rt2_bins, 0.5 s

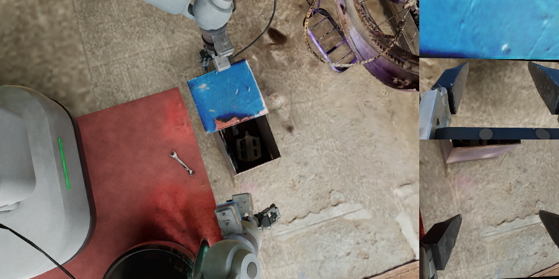R 544 -276 283, 40 20 -89, 92 -3 40, 81. L 563 199 147, 2 -9 -100, -99 -13 -1, 62. Camera 429 -201 1110, 5 17 -98, 96 -27 0

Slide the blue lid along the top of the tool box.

0 128 128 128 128 128 128 52 132 83 128 128 128 129 102
